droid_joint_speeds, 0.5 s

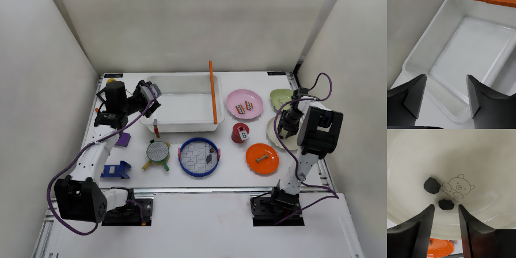R joints -17 113 76 -47 0 5, 336 -407 26, 11 -5 -99, -38 -92 0, 34. L joints -6 69 59 -13 36 40, 362 183 276, 68 -67 -31, -73 -55 -41, 57. Camera -201 36 959, 52 0 -85, -1 -100 0

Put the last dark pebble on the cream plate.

[0.00, -0.11, 0.31, -0.42, 0.00, 0.00, 0.60, 0.00, 0.00, 0.00, 0.00, 0.00, 0.00, 0.34]
